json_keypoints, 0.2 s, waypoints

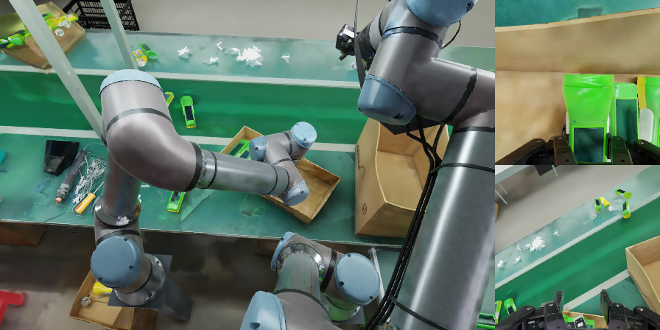R 397 -249 553, 65 1 -76, -38 -87 -33, 49. L 395 -113 34, 11 18 -98, 50 84 21, 40. Camera -176 -35 936, 57 3 -82, 7 -100 1
{"right": {"points": [319.8, -249.3, 644.0, 410.5, -218.8, 563.9, 384.3, -278.7, 541.2]}, "left": {"points": [381.4, -135.5, 151.6, 409.7, -88.2, 40.8, 379.8, -138.8, 27.9]}}

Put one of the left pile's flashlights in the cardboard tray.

{"right": {"points": [319.8, -249.3, 644.0, 410.5, -218.8, 563.8, 384.3, -278.6, 541.1]}, "left": {"points": [383.5, -132.1, 147.4, 401.8, -101.5, 32.3, 391.8, -118.5, 28.0]}}
